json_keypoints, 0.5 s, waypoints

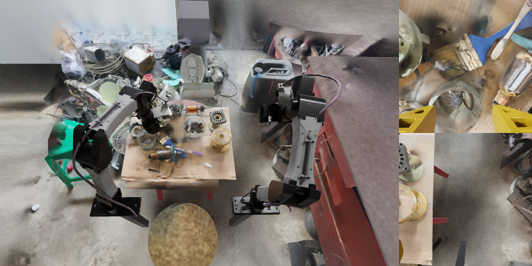R 273 -350 322, 48 1 -88, 1 -100 -1, 94. L 332 146 149, 4 -21 -98, -93 -38 4, 42. Camera -184 -35 988, 50 -3 -87, -1 -100 2
{"right": {"points": [214.5, -351.5, 427.4, 271.9, -292.7, 323.0, 273.2, -406.7, 321.8]}, "left": {"points": [327.1, 170.6, 265.9, 303.8, 134.2, 149.8, 360.8, 157.4, 147.4]}}

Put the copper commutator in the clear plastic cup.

{"right": {"points": [214.5, -351.4, 427.6, 272.0, -292.7, 323.2, 273.3, -406.7, 322.1]}, "left": {"points": [350.4, 78.5, 235.6, 340.9, -2.7, 142.4, 392.0, 30.1, 129.4]}}
